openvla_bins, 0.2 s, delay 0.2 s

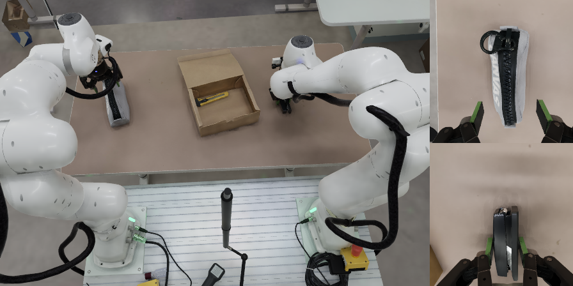R 283 -176 1322, 2 43 90, 98 -18 7, 37. L -414 -213 1233, 2 43 90, 94 -31 12, 81. Camera 1138, -2 -43 -90

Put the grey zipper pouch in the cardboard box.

128 128 128 128 128 128 0 128 128 128 128 128 128 254
